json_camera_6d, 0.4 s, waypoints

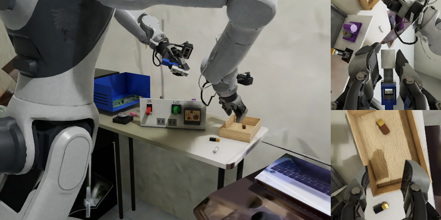R 264 21 1080, 38 61 69, 69 31 -65, 50. L 76 -154 1120, 60 73 -33, 29 -59 -76, 19. Camera 445, 0 -95 -32
{"right": {"position": [0.264, 0.021, 1.080], "rotation": [0.612, -0.731, 0.303, 0.692, 0.309, -0.652], "gripper": 0.050}, "left": {"position": [0.076, -0.154, 1.120], "rotation": [0.744, -0.360, 0.563, 0.289, -0.587, -0.757], "gripper": 0.019}}

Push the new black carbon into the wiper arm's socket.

{"right": {"position": [0.213, 0.036, 1.062], "rotation": [0.859, -0.510, 0.045, 0.281, 0.395, -0.874], "gripper": 0.050}, "left": {"position": [0.076, -0.154, 1.120], "rotation": [0.745, -0.359, 0.562, 0.287, -0.588, -0.756], "gripper": 0.000}}
